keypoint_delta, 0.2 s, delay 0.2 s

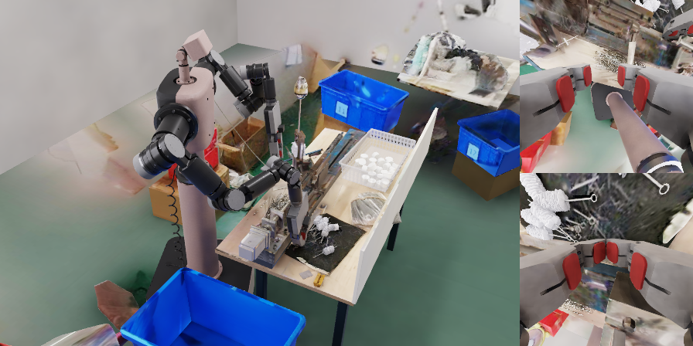R 177 1334 1437, 14 96 23, -37 26 -89, 8. L 83 1136 1767, 13 98 -16, -25 -13 -96, 56. Camera 1346, 0 56 83, 100 0 0

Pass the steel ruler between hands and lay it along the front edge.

R498501496499499502496501494 L500500500501501504499499495
